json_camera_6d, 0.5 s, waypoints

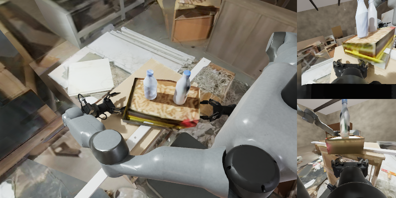R 279 60 922, -95 0 30, 18 -82 55, 89. L -140 2 936, 70 -33 63, 57 79 -23, 89. Camera 802, 0 -55 -83
{"right": {"position": [0.279, 0.060, 0.922], "rotation": [-0.247, -0.575, -0.780, 0.177, -0.818, 0.547], "gripper": 0.089}, "left": {"position": [-0.140, 0.002, 0.936], "rotation": [0.421, -0.521, -0.743, 0.572, 0.788, -0.229], "gripper": 0.089}}

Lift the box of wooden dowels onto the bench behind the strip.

{"right": {"position": [0.261, 0.058, 0.926], "rotation": [-0.249, -0.574, -0.780, 0.178, -0.819, 0.546], "gripper": 0.089}, "left": {"position": [-0.124, -0.008, 0.947], "rotation": [0.418, -0.511, -0.751, 0.551, 0.800, -0.238], "gripper": 0.089}}
